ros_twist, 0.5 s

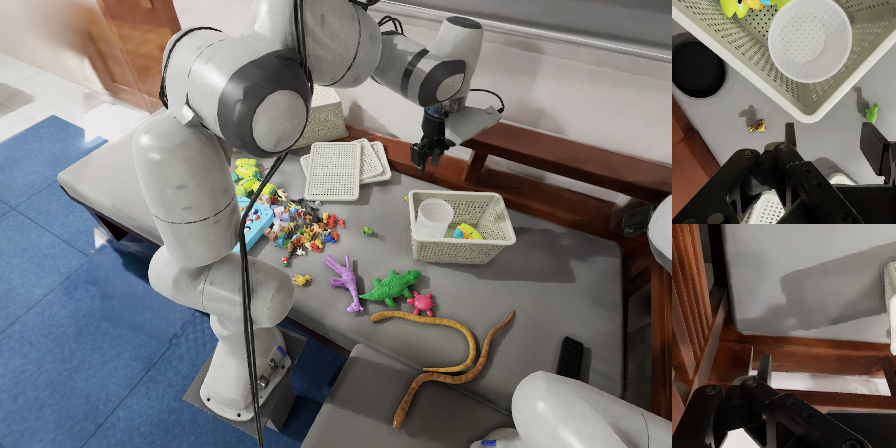R 347 -361 374, 46 -1 -89, -1 100 -1, 88. L 519 57 257, -1 -1 -100, -87 49 0, 51. Camera -200 5 859, 58 25 -77, 39 -92 0

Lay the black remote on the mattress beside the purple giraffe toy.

right_twist: {linear: {x: 0.000, y: 0.000, z: 0.000}, angular: {x: 0.00, y: 0.00, z: 0.00}}
right_gripper: {position: 0.088}
left_twist: {linear: {x: -0.005, y: 0.148, z: 0.010}, angular: {x: 0.00, y: 0.01, z: -0.16}}
left_gripper: {position: 0.051}
